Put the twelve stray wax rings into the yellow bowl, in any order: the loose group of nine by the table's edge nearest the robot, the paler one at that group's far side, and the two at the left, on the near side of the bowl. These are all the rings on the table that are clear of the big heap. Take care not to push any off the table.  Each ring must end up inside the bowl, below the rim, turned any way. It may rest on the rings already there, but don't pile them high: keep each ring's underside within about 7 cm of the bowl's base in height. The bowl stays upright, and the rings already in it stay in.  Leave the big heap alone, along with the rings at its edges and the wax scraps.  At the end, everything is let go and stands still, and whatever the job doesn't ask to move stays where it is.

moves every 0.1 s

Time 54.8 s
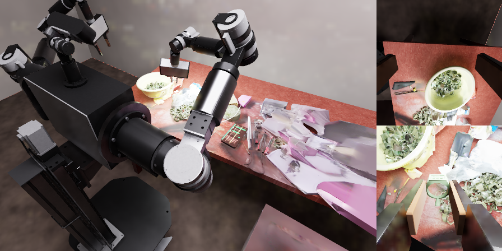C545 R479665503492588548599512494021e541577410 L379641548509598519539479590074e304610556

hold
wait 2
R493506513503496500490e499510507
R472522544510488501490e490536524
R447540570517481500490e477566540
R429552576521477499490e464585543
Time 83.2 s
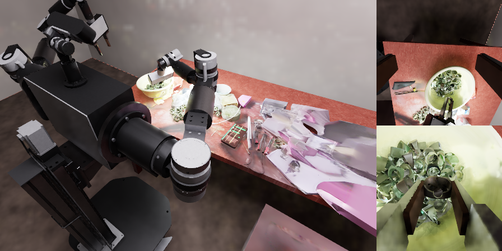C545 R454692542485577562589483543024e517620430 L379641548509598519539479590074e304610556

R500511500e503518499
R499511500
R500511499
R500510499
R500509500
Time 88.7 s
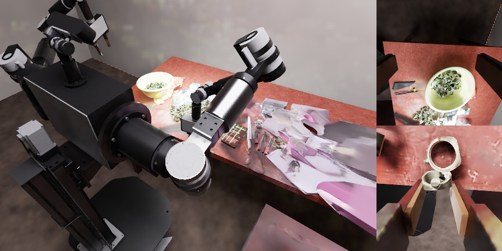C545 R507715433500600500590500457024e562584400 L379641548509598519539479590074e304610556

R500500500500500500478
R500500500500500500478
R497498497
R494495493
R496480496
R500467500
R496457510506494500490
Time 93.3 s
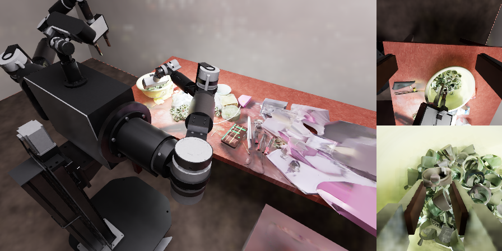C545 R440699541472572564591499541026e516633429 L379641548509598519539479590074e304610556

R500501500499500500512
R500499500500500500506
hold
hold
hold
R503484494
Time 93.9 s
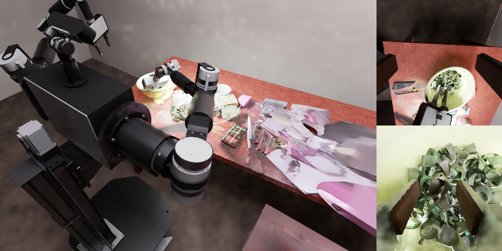C545 R440698541471572563591500541036e516632429 L379641548509598519539479590074e304610556

R505467488
R512458482497494496500
R518455476494487491500
R522457471493486491500
R524462468493487491500e523476493
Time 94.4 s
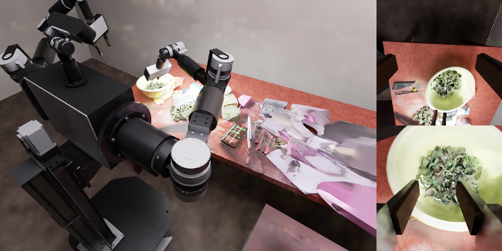C545 R449677527471581550582494558036e527617427 L379641548509598519539479590074e304610556

R527465465493487491500e523478491
R527467464494486491500
R515482481497492495500
R503495497
hold
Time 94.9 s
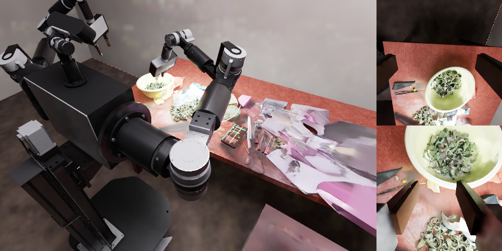C545 R457667516472587540571491569036e535609424 L379641548509598519539479590074e304610556

hold
R503503497500499498500e503498499
R512510487501494494500e512493494
R525521474501489489500e524488488
R539532460499485485500e531483483
R551541444496482484500e538478476
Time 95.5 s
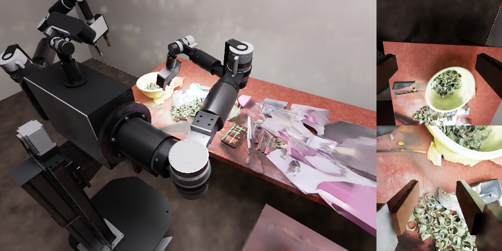C545 R470678501481592534553480582036e545604418 L379641548509598519539479590074e304610556

R561548429492482484500e540475471
R567550417489483484500e538473468
R568546410487485487500e535474466
R562539408486487490500e532477466
R553530414486490493500e525480469
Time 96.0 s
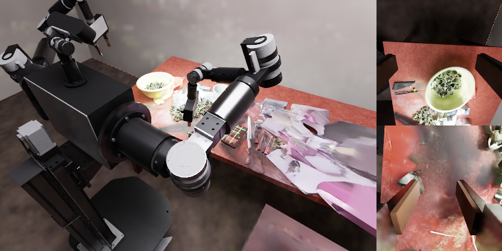C545 R503703454497600509522492597036e564591402 L379641548509598519539479590074e304610556

R538519431489494496500e518485475
R523510457493497498500e511491484
R508503485497499499500e503497495
R502500498
R500500500
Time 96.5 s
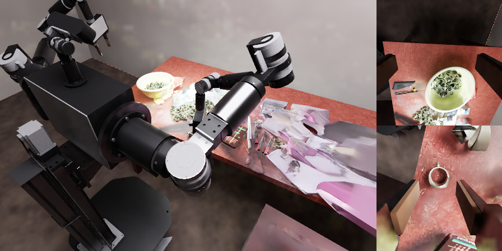C545 R512707439500600500518500598036e568588396 L379641548509598519539479590074e304610556

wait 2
R500505500
R500511500
R500513500
R500513500
R500513500500500501500
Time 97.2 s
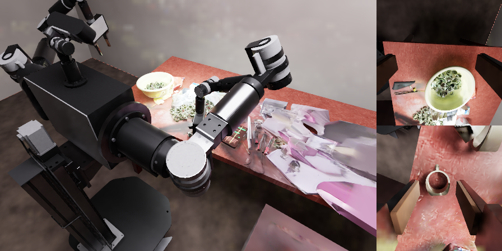C545 R512712440500600500518500598036e568591398 L379641548509598519539479590074e304610556

R500513499
R500510499
R500506500
R500503500500500500465
R500501499500500500465
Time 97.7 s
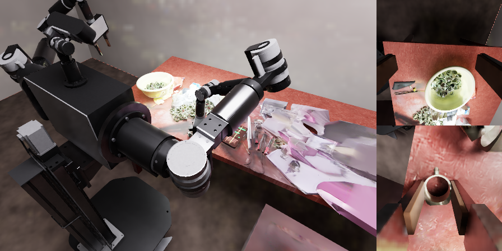C545 R512716440499600500518500598024e569593398 L379641548509598519539479590074e304610556

R500500499500500500478
R500500500500500500478
R500500500500500500478
R500484500
R500468500
R494456509504505505490
R489450516508510511490
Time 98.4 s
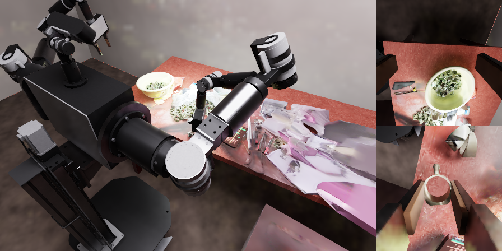C545 R510701442494600504523498597024e571586393 L379641548509598519539479590074e304610556

R485452522509511512490
R481455527508512512490
R478459531508512512490
R477462533508511512490
R487479518504506506490
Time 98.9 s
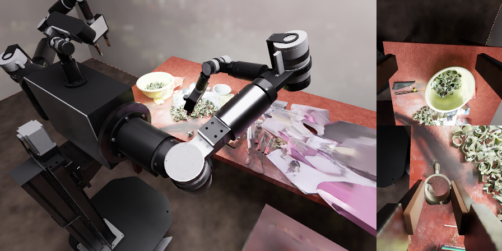C545 R499679456475594521544491589024e575582385 L379641548509598519539479590074e304610556

R498495504
hold
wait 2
R497500507501500501490e499503503
R490501524504501502490e495509514
R480501546507502503490e489518527
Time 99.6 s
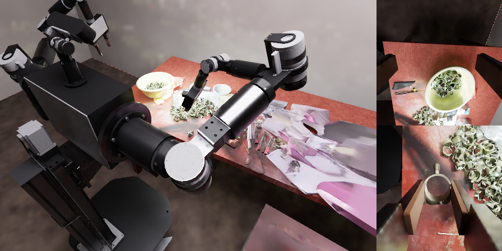C545 R496679465473593527546488588024e572585389 L379641548509598519539479590074e304610556

R468501565509502504490e481528539
R457501578511503507490e474537546
R448501585511505510490e467544549
R442502585511507511490e460550548
R437503584510509513490e453555546
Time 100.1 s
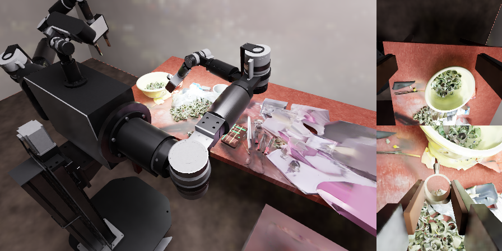C545 R470679510463579549558478579024e555607412 L379641548509598519539479590074e304610556

R437506576507510515490e448556540
R439509568506511516490e443555533
R443514556504511515490e443552525
R451519542500511514490e445545517
R457522532499510512490e448538512
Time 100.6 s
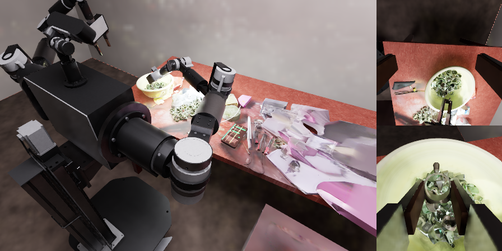C545 R442685542456564563577491563023e527633427 L379641548509598519539479590074e304610556

R465522521498508510490e456530506
R474519513497506508490e467521503
R486511506498504504490e481511501
R494504501e494504500
hold
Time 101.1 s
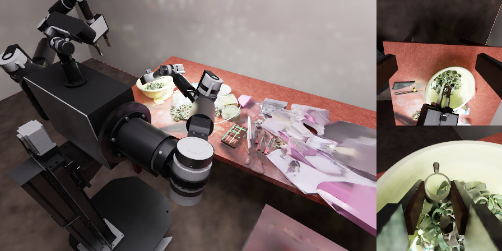C545 R433691547456562565583500556023e514641428 L379641548509598519539479590074e304610556

hold
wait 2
R500505500
R500509500
R500511500
R500511500
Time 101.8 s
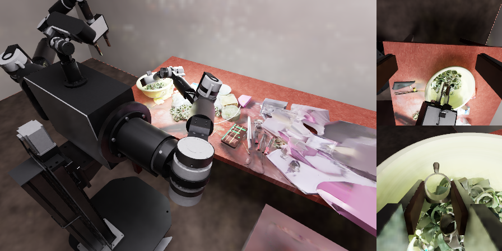C545 R433695547456562565583500556023e513643428 L379641548509598519539479590074e304610556

R500509500
R500508500
R500505500500499500514
R500502499500499500512e500506499
R500500500500500500506
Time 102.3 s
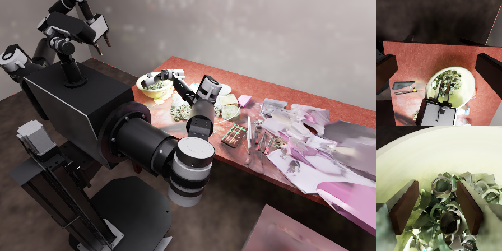C545 R433698547455562565582500557037e513646428 L379641548509598519539479590074e304610556

hold
hold
hold
R504484493
R509467487
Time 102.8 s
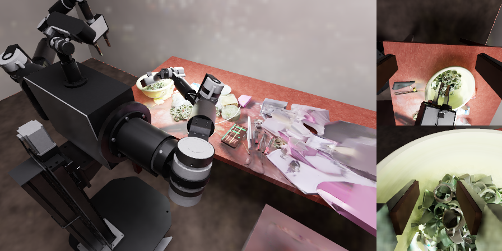C545 R433693544455562565582501557036e516643428 L379641548509598519539479590074e304610556

R516459482498494494493
R519456477496488489493
R523457473496487489500
R526462470496487489500
R529465466495487488500
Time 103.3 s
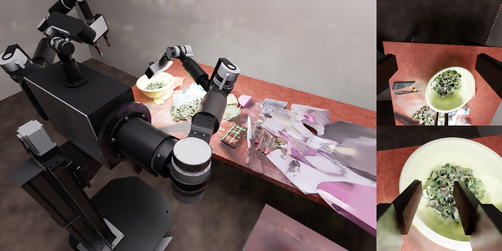C545 R445672529456576548567492574030e530626427 L379641548509598519539479590074e304610556

R530467465495487488500
R530468465495487489500
R529469465495487489500
R517481481498493493500
R504494498
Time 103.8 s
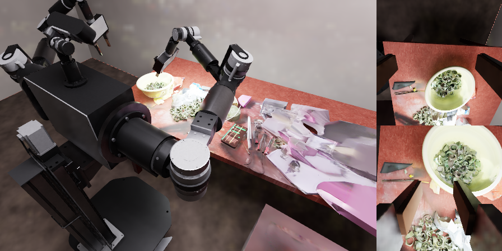C545 R457659514462586534550488586030e538612423 L379641548509598519539479590074e304610556

hold
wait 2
R506506495500498498500e505500498
R522524480500492491500e518498492
R542546459499485482500e533494484
R560563438496481477500e543491476
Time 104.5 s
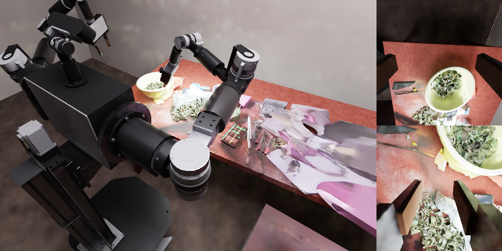C545 R470674501474592528532481593030e547610418 L379641548509598519539479590074e304610556

R573572419492478477500e548489469
R578572405488478479500e548488465
R571562403486481483500e540490467
R557545415487485488500e530492472
R534525446491492494500e518495483
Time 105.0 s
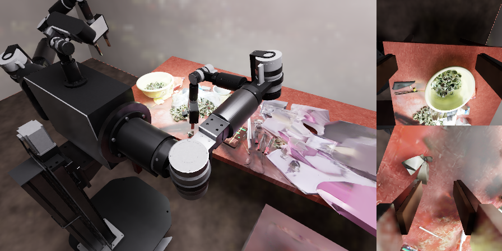C545 R505705454499600502493498600030e568605403 L379641548509598519539479590074e304610556

R512508481496497498500e506498494
R502501498
hold
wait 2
R500505500
R500510500
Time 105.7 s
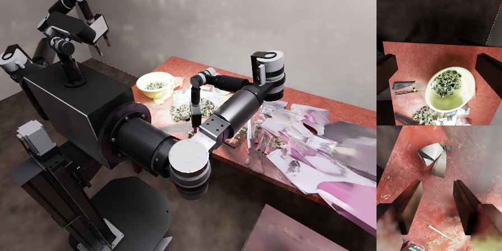C545 R507708451500600500491500600030e569606402 L379641548509598519539479590074e304610556

R500512500
R500511500
R500511500
R500512500
R500509499
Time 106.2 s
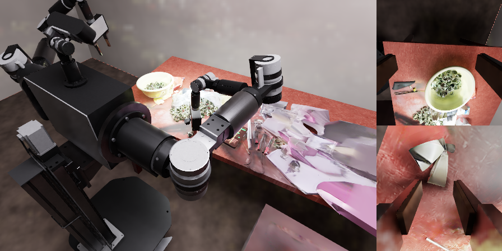C545 R507714452500600500491500600030e569609403 L379641548509598519539479590074e304610556

R500506499
R500503500501501500470
R499501500501501500470
R500500500500500500491
R500500500500500500491
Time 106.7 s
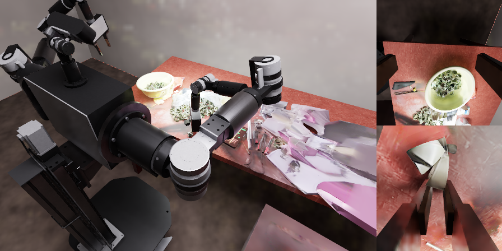C545 R507715451500600500492500600010e569609403 L379641548509598519539479590074e304610556

R500500500500500500491
R504498503
R507495506
R504480504
R501467501
R495457509503506504491
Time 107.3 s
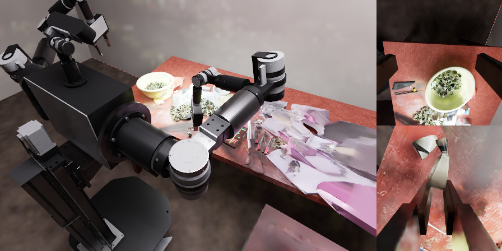C545 R508705453498600501494499600010e570605401 L379641548509598519539479590074e304610556

R490450517505513509491
R486451524505515511491
R483455529505514511491
R481459532505514510491
R479461535505515510491
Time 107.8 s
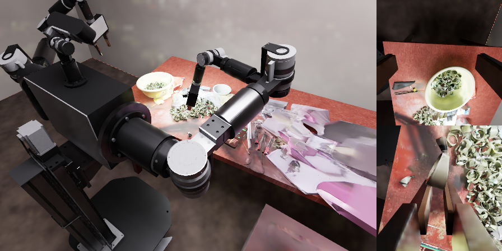C545 R499680468481597513523491597010e571598398 L379641548509598519539479590074e304610556

R488478520503508506491
R497495504
hold
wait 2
R496500509502501501491e497504504
R485500533505504503491e490514515
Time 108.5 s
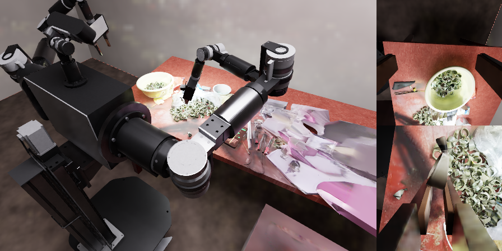C545 R495677475477596519529488595010e568599401 L379641548509598519539479590074e304610556

R470501561509508507491e478527529
R456501582512512511491e468539537
R448502592512515514491e457548541
R447506590510518517491e449553539
R447513583507520518491e443555534
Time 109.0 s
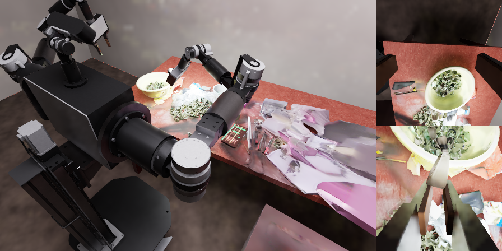C545 R471678522465581546559480579010e548621419 L379641548509598519539479590074e304610556

R452522569503520518491e440552527
R457529553500519517491e442546518
R462533539498516514491e447538512
R471529522497512511491e460526506
R481519510498507507491e476515503
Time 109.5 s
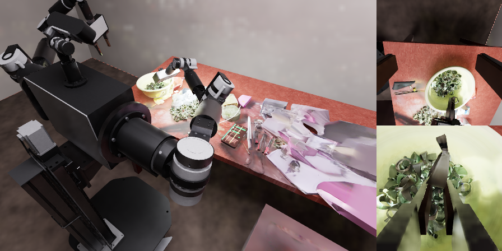C545 R452692545461572557582499557010e521641427 L379641548509598519539479590074e304610556

R493507502e492506500
R499502500
hold
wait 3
R499504501
R498508503
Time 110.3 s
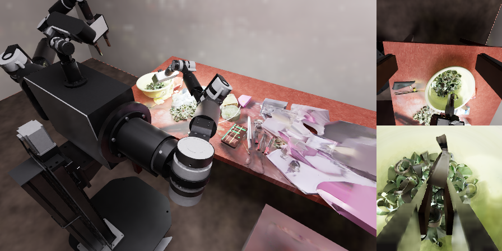C545 R451694546461572558583500556010e519643427 L379641548509598519539479590074e304610556

R497509503
R497509503500500499491
R498508503
R498508502
R499504501500500500514
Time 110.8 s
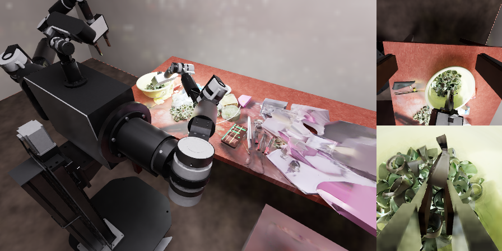C545 R450699547461572558583499556014e515645428 L379641548509598519539479590074e304610556

R499501500500500500512
hold
hold
hold
hold
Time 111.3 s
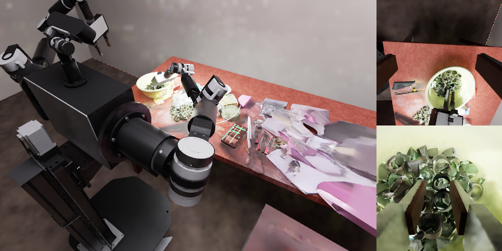C545 R450699548461572558583499556023e515643428 L379641548509598519539479590074e304610556

R504483495
R508467489
R513459481493499495507
R515456474486499491507
R516456469486500490500
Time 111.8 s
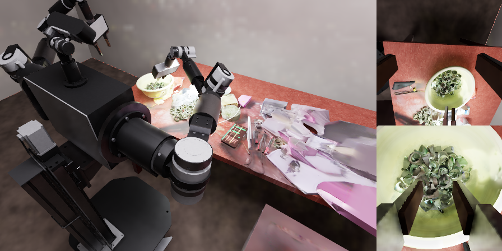C545 R456681537468583546582501557029e520630429 L379641548509598519539479590074e304610556

R519461464486500489500
R521465461486500489500
R520467461486500490500
R511481480492500494500
R501494499
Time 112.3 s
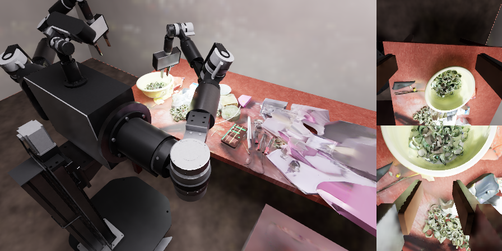C545 R464667520482595527582500557029e519613429 L379641548509598519539479590074e304610556

hold
hold
hold
R501500500501499500500e504500499
R503499498503499498500e510497497
R505500494504498496500e517492495
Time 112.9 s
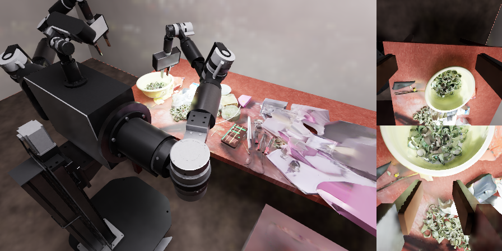C545 R465667520483594529581497558029e522611428 L379641548509598519539479590074e304610556

R507505489505496495500e523488492
R511512480504496494500e529484489
R516522468501496493500e532480486
R522533456498496493500e534477483
R529543443494497494500e535476480
